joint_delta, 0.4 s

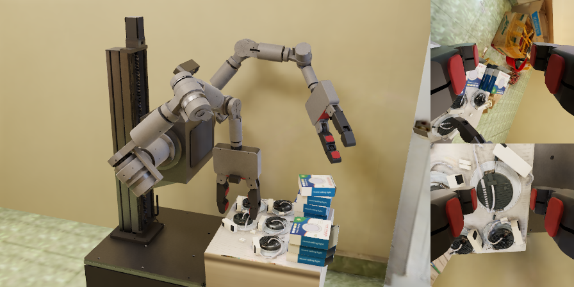R joints 42 101 148 87 143 -54 -15, 336 -35 53, 1 14 -99, -100 7 0, 106. L joints 129 -84 -96 -56 143 58 -24, 698 121 294, 47 -61 -64, 34 -54 77, 106. Torso joints 197. Base. Camera 783 -1635 943, -30 89 -34, 95 32 0

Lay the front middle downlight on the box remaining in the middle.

R497499498504500508500500 B500500500
